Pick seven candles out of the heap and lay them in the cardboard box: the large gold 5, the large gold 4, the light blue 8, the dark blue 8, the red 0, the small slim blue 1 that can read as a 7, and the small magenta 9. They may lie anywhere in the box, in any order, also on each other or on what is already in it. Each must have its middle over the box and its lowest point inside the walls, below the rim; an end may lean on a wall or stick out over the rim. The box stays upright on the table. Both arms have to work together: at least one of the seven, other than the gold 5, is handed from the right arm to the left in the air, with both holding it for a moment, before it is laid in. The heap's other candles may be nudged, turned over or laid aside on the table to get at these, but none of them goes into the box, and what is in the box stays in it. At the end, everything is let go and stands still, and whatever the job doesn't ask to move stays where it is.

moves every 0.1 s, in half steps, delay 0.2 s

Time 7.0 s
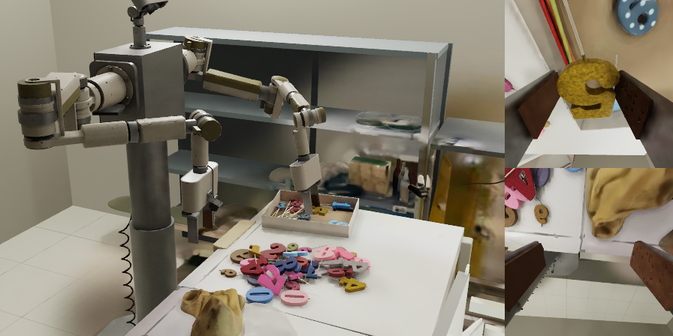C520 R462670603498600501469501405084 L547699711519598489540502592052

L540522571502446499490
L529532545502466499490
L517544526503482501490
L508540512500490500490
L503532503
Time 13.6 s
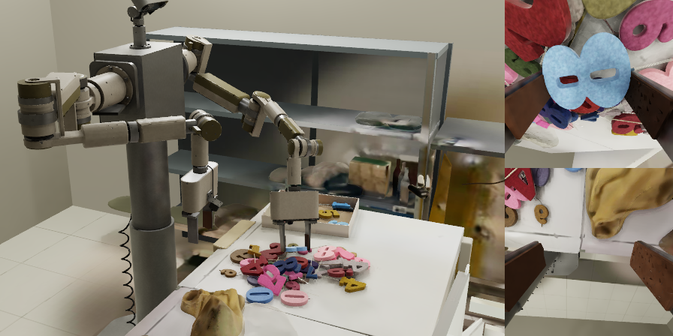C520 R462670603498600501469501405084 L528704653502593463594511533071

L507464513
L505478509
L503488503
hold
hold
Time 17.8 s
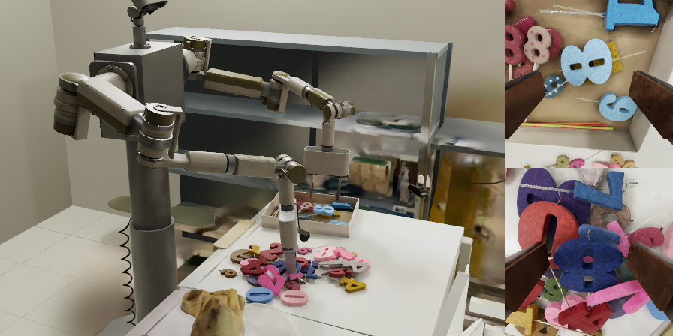C520 R524706630509600503495503400077 L557696730499600505598502480083

hold
hold
R500500500500500500478
R500500500500500500478
R500500500500500500492
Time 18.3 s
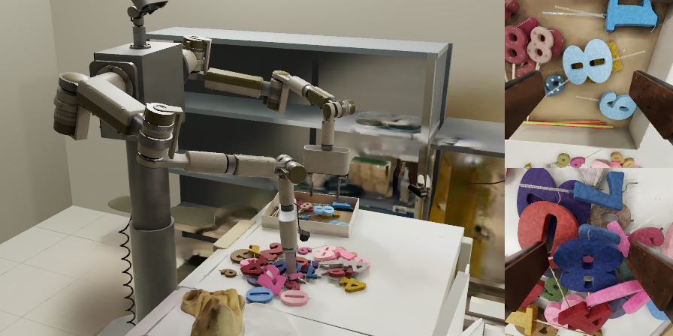C520 R524706630509600503495503400063 L557695730500600505598501480083

R500500500500500500492
R500500500500500500492
L499498498
L497498497
R506494500 L488492489496496499500
R513490500 L479484482493494498500
R521480499 L468476475489492500500
R527472499 L459470468485488501500
R529456505 L456468465485488499500
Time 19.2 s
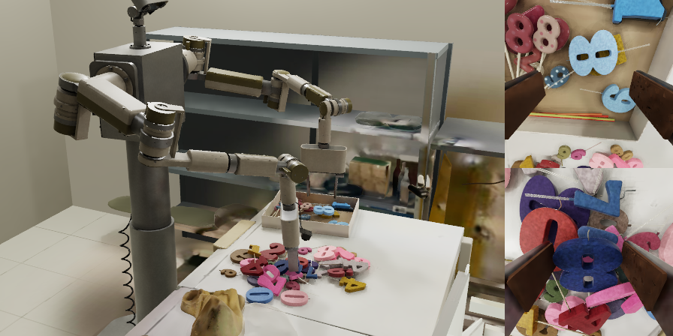C520 R526705630510600502495503400063 L553693727500600501599500483083

R529444511500502500490 L455468463485488499500
R521446531503516503490 L455466463485488501500
R511450549505530509490 L455466463485488499500
R499466568509550514490 L455466463485488499500
R491478584514566516490 L454466465485488501500
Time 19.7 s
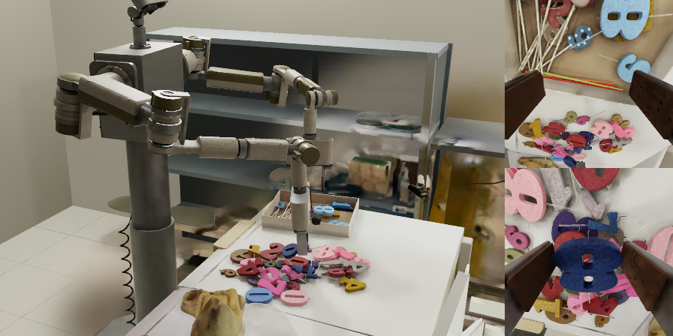C520 R532692635506600504483505402063 L540683715501599485600498498083

R487486589516572520490 L453466463485488499500
R487490589516578522490 L455468463485488499500
R486492592516578520490 L455470463485488499500
R486492592516578520490 L456470465485488499500
R485494590515566518490 L463482468487490500500
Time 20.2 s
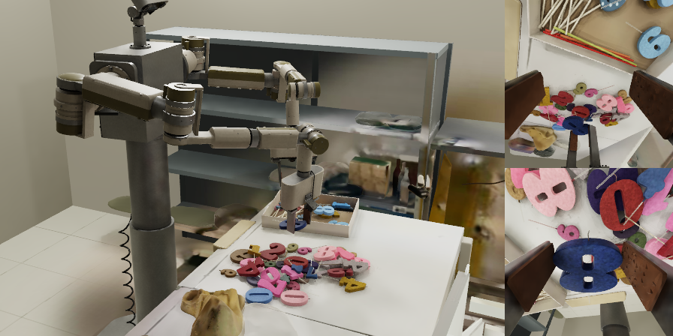C520 R528688659495598518420507441063 L527675705504595471599499511083

R486494586512554515490 L473494471491492499500
R487494572508534510490 L484508478
R488494562504516505490 L492518484
R492496543501508502490 L497516491
R495498527 L501512496
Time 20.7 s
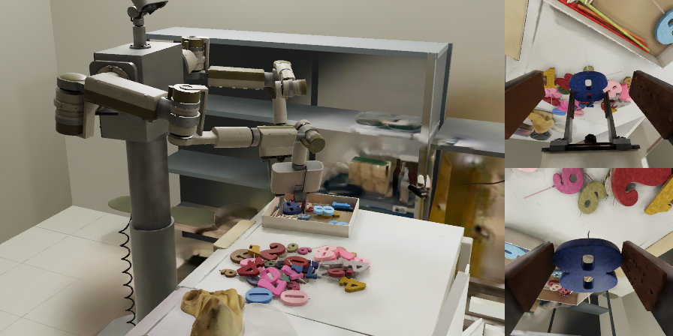C520 R525686680494595529402499483063 L521673698507593464599499517083

R498500513 L501506497
hold
hold
hold
L501508497499500503500
